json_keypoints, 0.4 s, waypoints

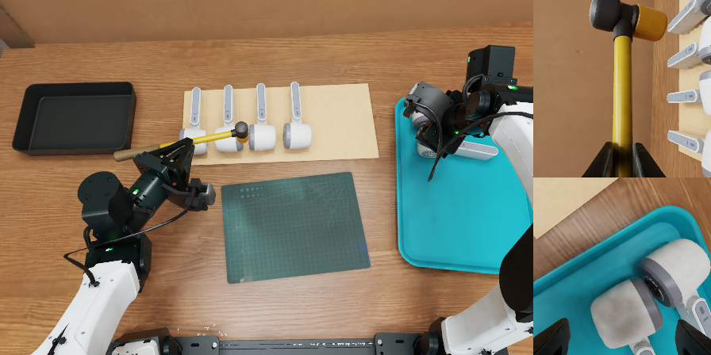R 425 -288 113, 36 5 -93, 77 -58 27, 64. L 356 191 194, 85 -50 -18, -23 -4 -97, 13. Camera 65 39 801, 35 2 -94, -1 -100 -2
{"right": {"points": [381.7, -293.8, 224.7, 392.3, -263.4, 101.6, 457.3, -312.3, 124.1]}, "left": {"points": [254.2, 250.5, 216.4, 352.1, 190.2, 178.5, 359.7, 191.5, 210.3]}}

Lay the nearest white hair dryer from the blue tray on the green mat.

{"right": {"points": [392.4, -366.2, 219.6, 387.6, -373.3, 95.5, 450.5, -386.2, 111.4]}, "left": {"points": [254.2, 250.5, 216.3, 353.7, 190.7, 184.5, 358.4, 191.4, 203.9]}}
